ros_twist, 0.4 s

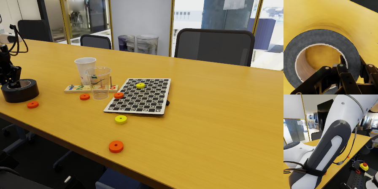R 426 357 31, 1 0 -100, -24 97 -1, 26. Camera -6 -369 332, 83 34 -44, 37 -93 -1

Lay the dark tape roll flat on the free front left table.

twist: {linear: {x: -0.003, y: 0.000, z: -0.001}, angular: {x: 0.02, y: 0.01, z: 0.02}}
gripper: {position: 0.048}
